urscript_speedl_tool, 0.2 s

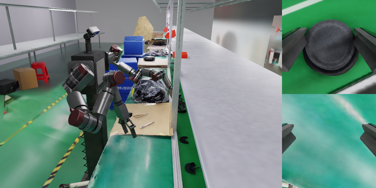R -57 628 1034, 32 95 -4, 53 -21 -83, 82. L 356 731 1636, 50 81 -30, -51 -1 -86, 61. Camera 754, 0 34 94, 100 0 0

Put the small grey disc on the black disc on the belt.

speedl(in_tool([0.000, 0.000, 0.000, 0.00, 0.00, 0.00]), a=5) # right
rq_move(1) # right
speedl(in_tool([-0.009, 0.000, 0.015, -0.01, 0.01, 0.04]), a=5) # left
rq_move(85) # left
